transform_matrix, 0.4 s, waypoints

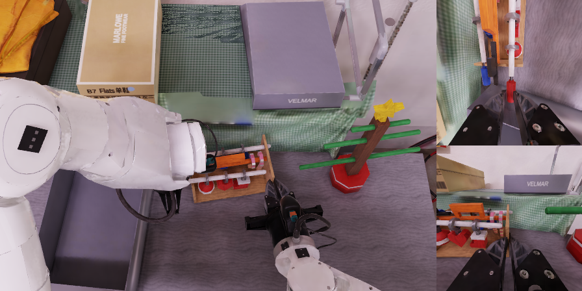R 389 -103 -46, 92 17 -35, 18 -98 -1, 5. L 373 108 0, 19 11 -98, -96 -16 -21, 16. Camera 24 3 876, 44 0 -90, 1 -100 0
right matrix: 0.342 0.182 0.922 0.389 0.057 -0.983 0.173 -0.103 0.938 -0.007 -0.347 -0.046; gripper: 0.005
left matrix: 0.183 -0.964 0.191 0.373 -0.980 -0.164 0.111 0.108 -0.076 -0.208 -0.975 0.000; gripper: 0.016

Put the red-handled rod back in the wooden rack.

right matrix: 0.335 0.183 0.924 0.390 0.057 -0.983 0.174 -0.104 0.940 -0.005 -0.340 -0.045; gripper: 0.000
left matrix: 0.182 -0.964 0.193 0.375 -0.981 -0.164 0.109 0.106 -0.073 -0.209 -0.975 0.001; gripper: 0.000
